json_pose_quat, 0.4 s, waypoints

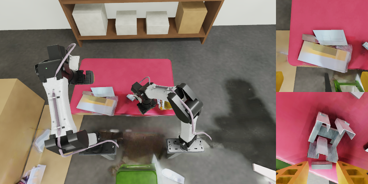R 224 -39 13, -3 -3 -100, 55 -83 1, 34. L 268 296 313, 47 0 -88, 2 -100 1, 94. Camera -151 13 910, 49 0 -87, -2 -100 -1
{"right": {"position": [0.224, -0.039, 0.013], "rotation": [0.011, 0.958, 0.287, -0.018], "gripper": 0.034}, "left": {"position": [0.268, 0.296, 0.313], "rotation": [0.001, 0.970, 0.010, 0.242], "gripper": 0.094}}

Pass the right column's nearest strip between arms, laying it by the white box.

{"right": {"position": [0.222, -0.040, 0.008], "rotation": [0.015, 0.957, 0.287, -0.026], "gripper": 0.025}}
